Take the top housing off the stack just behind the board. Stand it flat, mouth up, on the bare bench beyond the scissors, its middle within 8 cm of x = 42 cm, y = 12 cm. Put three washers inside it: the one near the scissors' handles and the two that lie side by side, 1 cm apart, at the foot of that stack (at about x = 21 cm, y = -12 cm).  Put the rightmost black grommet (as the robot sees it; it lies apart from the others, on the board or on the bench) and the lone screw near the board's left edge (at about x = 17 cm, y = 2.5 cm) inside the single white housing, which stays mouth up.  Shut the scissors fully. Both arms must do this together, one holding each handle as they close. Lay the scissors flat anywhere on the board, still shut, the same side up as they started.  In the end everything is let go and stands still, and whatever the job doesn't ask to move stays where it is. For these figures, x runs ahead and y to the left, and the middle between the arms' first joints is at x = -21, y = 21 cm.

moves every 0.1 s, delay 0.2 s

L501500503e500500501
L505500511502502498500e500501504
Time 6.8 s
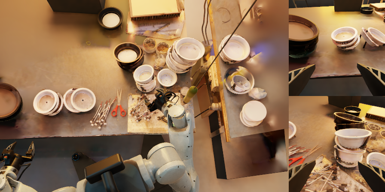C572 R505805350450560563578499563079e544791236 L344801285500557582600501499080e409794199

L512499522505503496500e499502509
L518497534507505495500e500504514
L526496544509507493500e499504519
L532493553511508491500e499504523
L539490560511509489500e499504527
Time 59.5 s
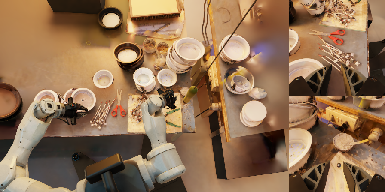C572 R542837359557568546562501422023e521799254 L417815328560579513522500402017e362748244

hold
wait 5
R503505503500500500495
R506509505500500500495
R507509505500500500495
R505506504e491500500
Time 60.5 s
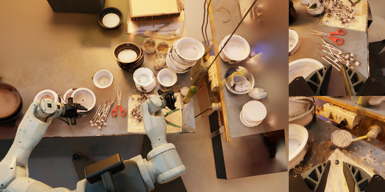C572 R542839359557569544561500421021e521799255 L417815328560579513522500402017e362748244

R503506503e487501499
R499508501
R500507500
R501503500
R502503500
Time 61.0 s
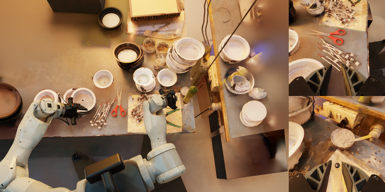C572 R544843361557569544562500421018e519799256 L417815328560579513522500402017e362748244

R502504501e492500499
R502505501e491500499
R498506500
R499503500
R500503499
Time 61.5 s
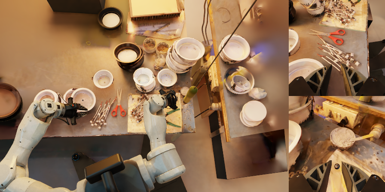C572 R545844361557569544561500421018e517800256 L417815328560579513522500402017e362748244

R500503498
R500503499
R500502498
R500502498
R500502498
R500502498
R500502499
R500502499
R500502499
R500502499
R500502499
R500501498
R500501498
R500501498500500500495
R500501498500500500495
R500501498500500500495
R500501498499500500495
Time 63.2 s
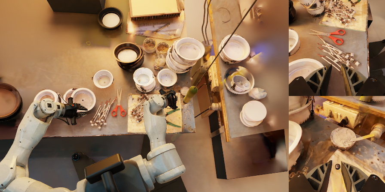C572 R545844361557569545562501421015e517800255 L417815328560579513522500402017e362748244

R500501499499500500495
R501500499500500500495
R501500499500500500495
R501501499500500500495
hold
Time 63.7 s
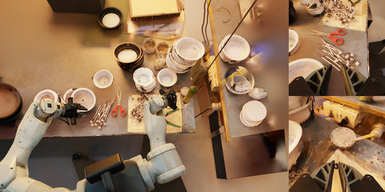C572 R545844361557569545562501421006e517800255 L417815328560579513522500402017e362748244

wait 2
R499494498499500500508
R497488496
R495484498
R495483500e487500497
R497488502e489500499
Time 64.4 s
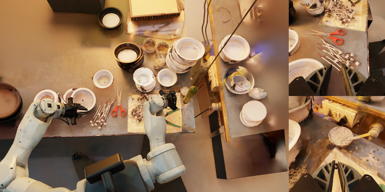C572 R544842359557570543562499421005e516799254 L417815328560579513522500402017e362748244

R497493503
R499495504
R500495504
R500494504
R500494504
R500496504
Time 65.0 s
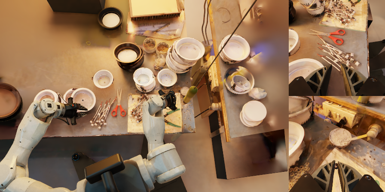C572 R543840358556570543562499421005e513799253 L417815328560579513522500402017e362748244

R500498502
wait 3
R501498502e500500500
R501496506502498498500e500500501
R502492511504496497500e500500501
R502489514504495496500e500500501
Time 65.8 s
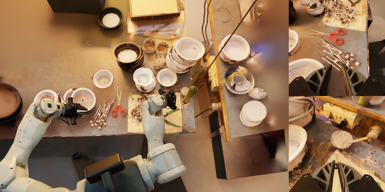C572 R543838360557569545562500422005e513799254 L417815328560579513522500402017e362748244

R503486518505493495500e500500502
R502482523506491494500e501500503
R502480525506490492500e501500504
R500477527506488491500e500500505
R497477527505487491500e500500505
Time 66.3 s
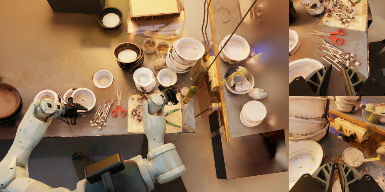C572 R544831370556558559572501431005e513799255 L417815328560579513522500402017e362748244

R495478526504486491500e500500505
R493478526503485490500e500500505
R491480524501484489500e501500505
R489483521500484489500e501500505
R489487518498484489500e501500505
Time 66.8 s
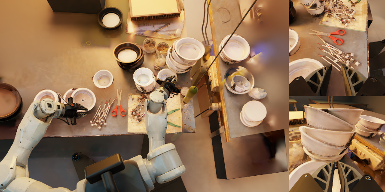C572 R541819384546543577588490453005e513799257 L417815328560579513522500402017e362748244

R488492515496485489500e500500506
R489496512495486490500e500500506
R490501508493486491500e500500505
R493505504491487491500e501500505
R495507501490489492500e501500505
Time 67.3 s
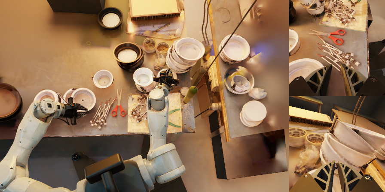C572 R534814392530541586594470482005e514799260 L417815328560579513522500402017e362748244

R497509498490491493500e501500505
R499511496489492493500e500500505
R501513493489493494500e500500505
R503512491489495495500e500500505
R505513489489497496500e500500505
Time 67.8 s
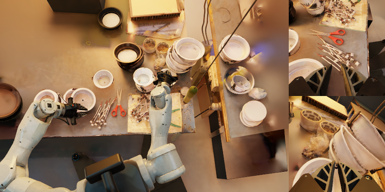C572 R532820391520554582589455508005e514799262 L417815328560579513522500402017e362748244

R505511490490498497500e501500505
R505510490491498498500e501500505
R505508491492499498500e500500504
R506507491493500499500e500500504
R504505493494500500500e500500503
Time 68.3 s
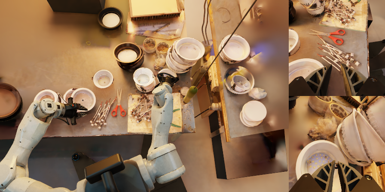C572 R534826385519568571585453523005e514799264 L417815328560579513522500402017e362748244

R504504494496500499500e500500502
R502502498e500500501
R500501499e500500501
hold
hold
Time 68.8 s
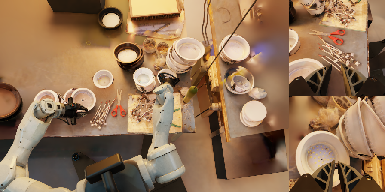C572 R536828383520573566584453526005e514799266 L417815328560579513522500402017e362748244

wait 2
R499509504497499501500
R498516509494498502500
R498515512494498502500e491496520
R498510512496498502500e485496519
R494509510497499503500
R496506507
R499505506499499501500
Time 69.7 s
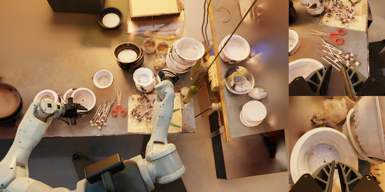C572 R535836386516579560585458533005e512798272 L417815328560579513522500402017e362748244

R500504505498499501500e490497509
R500504504e487496509
R495503505
R497504504499499501500
R499504504
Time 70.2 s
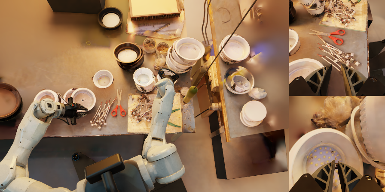C572 R534838388514581557585460535005e509797276 L417815328560579513522500402017e362748244

R500503505499499501500e493497508
R500501503e491497507
R497499502
R497500501
hold
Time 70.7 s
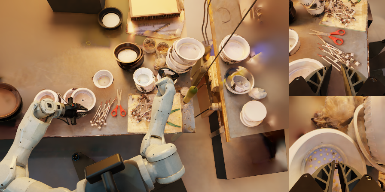C572 R534840389513582556585462537005e507796278 L417815328560579513522500402018e362748244

hold
R500500501500500500514
R500500500500500500510
hold
hold
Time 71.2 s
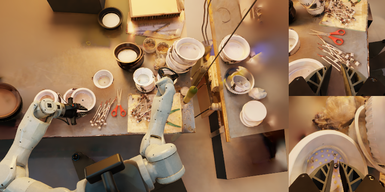C572 R534840390512582556585462537012e507796278 L417815328560579513522500402018e362748244

hold
hold
R501492496502500499500
R501485491504500497500
R500479485506500496500
R500476481507499496500
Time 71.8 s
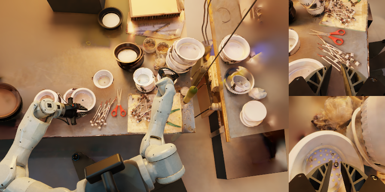C572 R534837389514580558584460536015e506796276 L417815328560579513522500402017e362748244

R501481483506499497500
R500488487504500498500e492501483
R498495493e494500492
R498499497
hold
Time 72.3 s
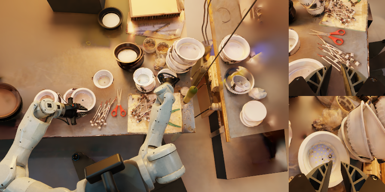C572 R535827382517573566582452532015e504798267 L417815328560579513522500402018e362748244

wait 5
R500500500e501500500
R500498502501500500500e503501500
R501494504503500500500e505501499
R503491506505500500500e507502497
R503489507506499500500e509502496
R503487508508499500500e511502495
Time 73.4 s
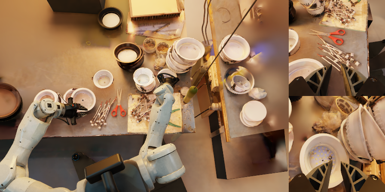C572 R534826383517571568582452530015e504798265 L417815328560579513522500402018e362748244

R502484509509500500500e513502493
R501484507509500500500e515502493
R501482507510499501500e517502492
R501481506510499502500e519502492
R500480506510500502500e520501491
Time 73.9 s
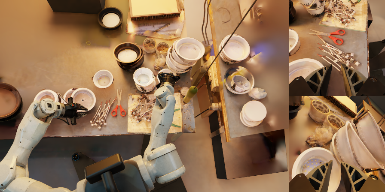C572 R534818388515559579583449523015e510799263 L417815328560579513522500402018e362748244

R498480504510500503500e521501491
R497482502510499504500e522500489
R497483500509500504500e523499489
R495485498508500505500e524498489
R494488495507500506500e524497489
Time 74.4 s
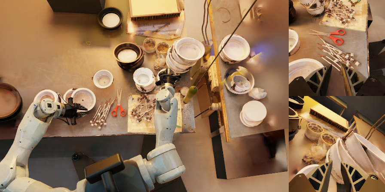C572 R532807390510544589587453513015e520799258 L417815328560579513522500402018e362748244

R494491493505500506500e524496488
R493495491503500507500e524495489
R493498490502501508500e525494489
R493503487500502508500e525493489
R492507485498501508500e524492489
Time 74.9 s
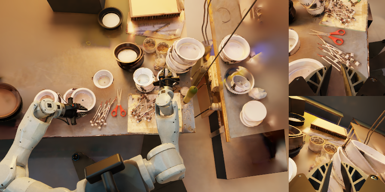C572 R527802388505536593594465508015e532798252 L417815328560579513522500402018e362748244

R492511483497501508500e524491489
R493514481495502507500e523490490
R493517480493501507500e522490491
R493519478492501507500e521489492
R494522476491502505500e520489492
